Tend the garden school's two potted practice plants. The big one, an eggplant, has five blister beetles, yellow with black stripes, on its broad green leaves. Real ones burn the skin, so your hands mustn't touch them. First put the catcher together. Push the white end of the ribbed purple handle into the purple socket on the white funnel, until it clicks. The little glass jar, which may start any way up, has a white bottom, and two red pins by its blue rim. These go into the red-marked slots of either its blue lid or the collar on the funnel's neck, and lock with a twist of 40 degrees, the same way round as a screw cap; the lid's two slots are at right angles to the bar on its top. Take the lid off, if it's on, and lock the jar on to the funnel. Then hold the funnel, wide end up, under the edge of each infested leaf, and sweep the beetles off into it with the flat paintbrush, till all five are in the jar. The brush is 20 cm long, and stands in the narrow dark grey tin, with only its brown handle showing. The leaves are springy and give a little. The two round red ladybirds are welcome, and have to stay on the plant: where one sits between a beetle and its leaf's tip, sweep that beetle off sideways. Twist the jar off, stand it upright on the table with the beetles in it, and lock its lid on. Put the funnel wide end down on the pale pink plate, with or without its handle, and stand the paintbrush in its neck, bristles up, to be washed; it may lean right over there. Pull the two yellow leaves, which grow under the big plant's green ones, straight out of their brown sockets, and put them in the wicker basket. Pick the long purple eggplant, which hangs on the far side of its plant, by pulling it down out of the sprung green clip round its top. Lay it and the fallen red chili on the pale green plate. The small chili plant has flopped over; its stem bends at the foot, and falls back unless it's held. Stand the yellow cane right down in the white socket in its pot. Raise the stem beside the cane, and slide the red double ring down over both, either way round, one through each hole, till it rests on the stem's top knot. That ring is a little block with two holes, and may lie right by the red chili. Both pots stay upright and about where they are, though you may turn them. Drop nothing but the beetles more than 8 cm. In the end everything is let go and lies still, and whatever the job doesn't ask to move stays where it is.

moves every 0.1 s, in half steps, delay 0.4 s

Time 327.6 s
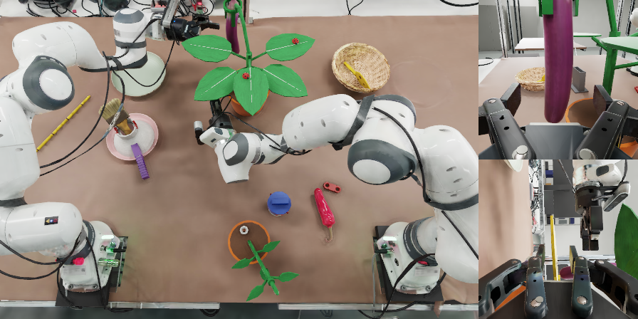C570 R468726400473498596502400499027e571643314 L477703439598500482482500402075e370652351

R498508506
R498508506
R498506506
R498506504
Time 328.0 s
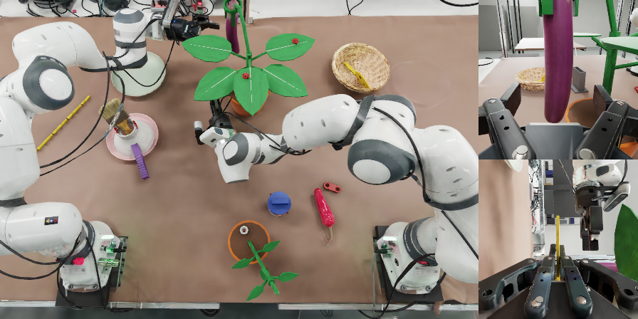C570 R468726400473498596502400499004e571643314 L477703439598500482482500402075e370652351

R500504504
R500504502
hold
hold
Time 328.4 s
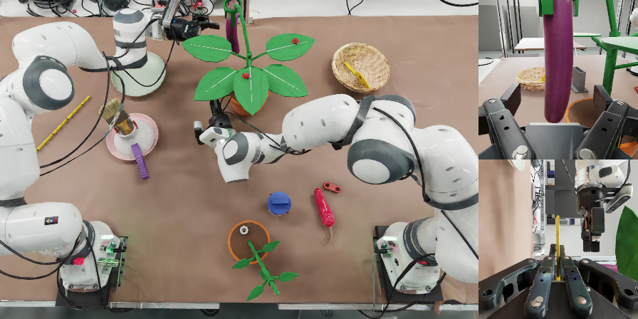C570 R468726401473499596500400499004e571643314 L477703439598500482482500402075e370652351

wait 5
R496504498
R490504496
R474502492
R458502486
R444502480
R434502474
R430500471
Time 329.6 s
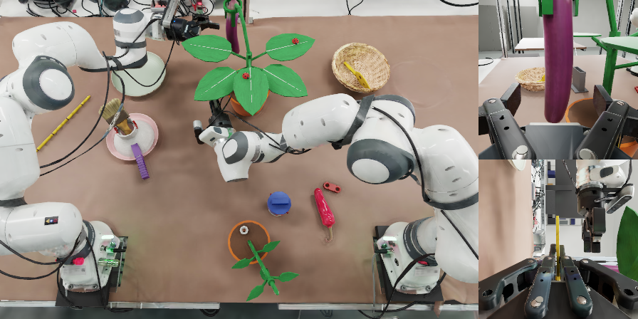C570 R468726401473500596499400499004e571644314 L477704440598500482482500402075e370652351

R430500465
R446500470
R464500480
R474498488
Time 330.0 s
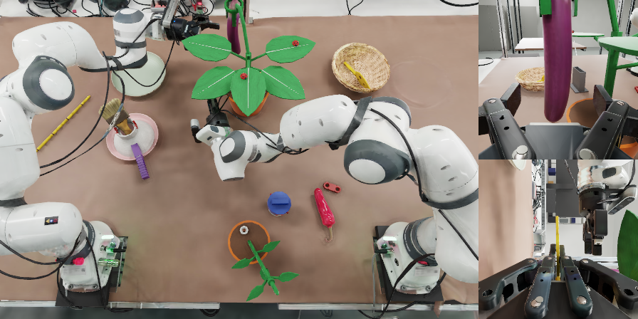C570 R465727402474500597499400500004e569647314 L477704440598500482482500402075e370652351

R480496492
R480494490
R480494488
R484494486
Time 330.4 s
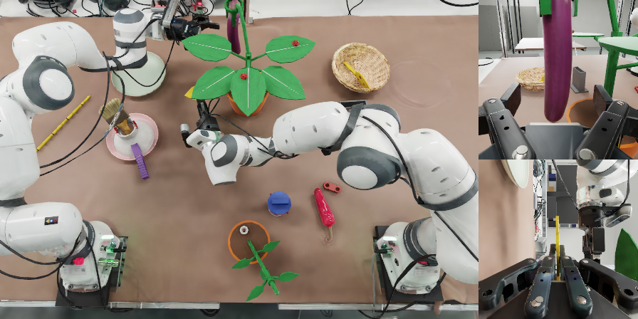C570 R457727398472500596500400500004e567651313 L477704440598500482482500402075e370652351

R490496488
R496496488
R498496490
R500496490
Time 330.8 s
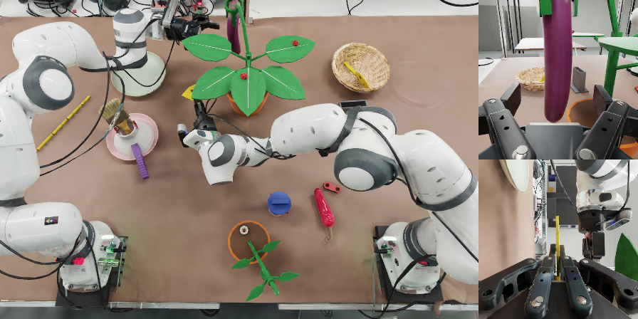C570 R454727398472500596500400500004e566653312 L477703440598500482482500402075e370652351

R500496492
R502496494
R502496494
R510496488498504500497 L504500500
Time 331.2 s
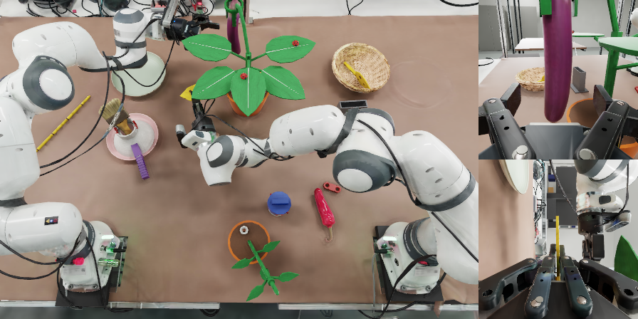C570 R453727398472500596500400500004e565654312 L477703440598500482482500402075e370652351

R518496482 L508500500
R540492466492506500497 L518500498500502500500
R562488448490508500497 L528500496
R584480433486510502497 L534500496500504500500
R599468425486510502497 L538500498
R609462423486510504497 L540500500
R594462443492508504497 L528502504
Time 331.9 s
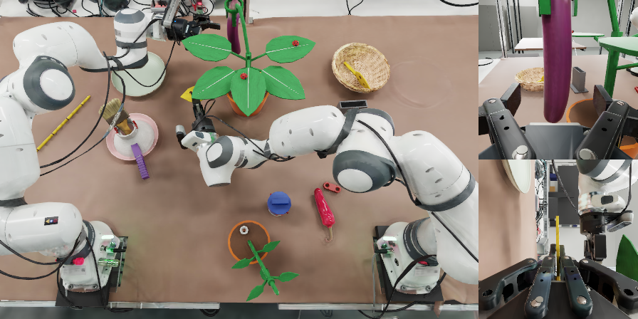C570 R454729397473502596500400502004e565653312 L478704439598500482482500402075e371652351

R598464445492508504497 L526504506498502498500
R604468443490508504497 L526504506496504498500
R612470435488510504497 L530506508496504498500
R598468443492508504497 L526508508496504498500
